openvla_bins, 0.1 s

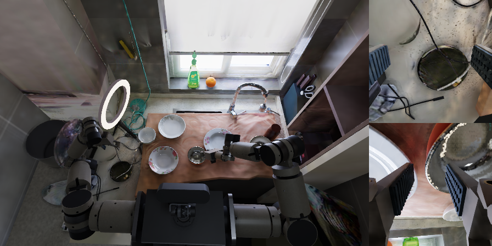R 126 175 1251, -24 5 97, -94 22 -24, 33. L -426 151 1226, 3 50 87, 100 4 -6, 76. Camera 1238, -2 -50 -87

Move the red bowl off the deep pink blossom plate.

128 128 128 128 128 128 94 128 128 128 128 128 128 255
